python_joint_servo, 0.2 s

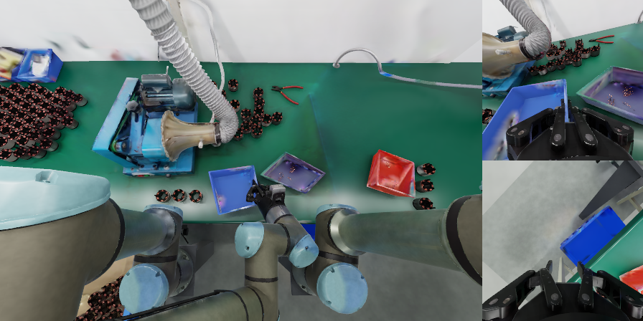R joints -12 -86 121 -126 -90 -55, 41 -721 111, 1 0 -100, 72 70 1, 59. L joints -3 -85 135 -114 -48 75, 297 -52 77, 69 29 -67, 15 -95 -26, 7. Camera 150 6 788, 32 0 -95, 0 -100 0
right.servo_j([-0.204, -1.498, 2.105, -2.191, -1.572, -0.957])
right.gripper.move(0.059)
left.servo_j([-0.057, -1.477, 2.359, -1.993, -0.841, 1.301])
left.gripper.move(0.007)

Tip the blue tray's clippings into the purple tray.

right.gripper.move(0.058)
left.servo_j([-0.079, -1.433, 2.359, -1.975, -0.819, 1.294])
left.gripper.move(0.000)
